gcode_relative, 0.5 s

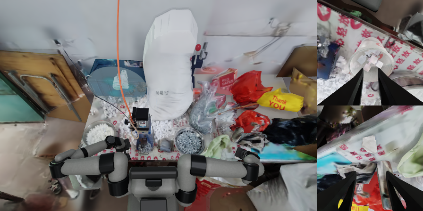R 238 -625 112, 40 -26 -88, 50 86 -3, 52. L 289 208 100, 9 4 -99, -39 92 0, 25. Camera -156 1 1302, 56 -3 -83, -2 -100 3

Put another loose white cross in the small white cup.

T1 G91 G1 X1.1 Y1.2 Z-0.4 A0.0 B-0.2 C-0.4 S53.1
T2 G91 G1 X-0.1 Y-0.1 Z23.2 A-0.1 B-0.1 C0.1 S24.7
